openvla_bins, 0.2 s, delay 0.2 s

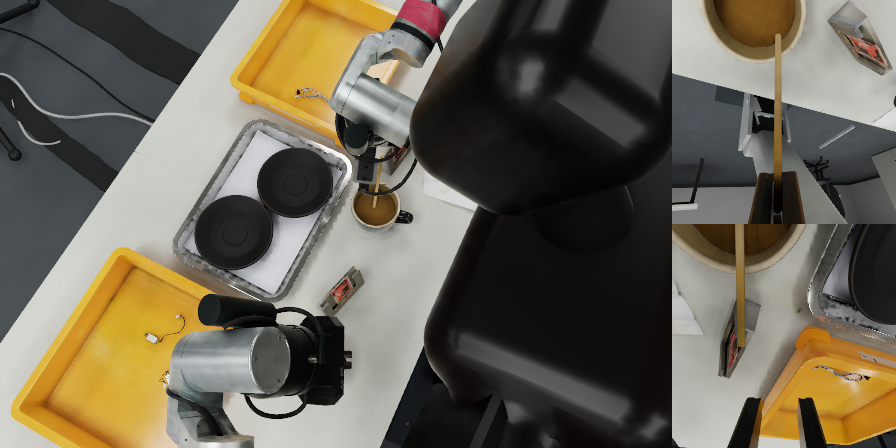R 66 -177 924, 5 -4 100, -99 -13 4, 26. L 11 202 726, 53 22 82, 2 -97 25, 4. Camera 959, 0 -31 -95

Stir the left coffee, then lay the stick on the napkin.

128 128 128 128 128 128 136 153 111 146 169 129 175 0
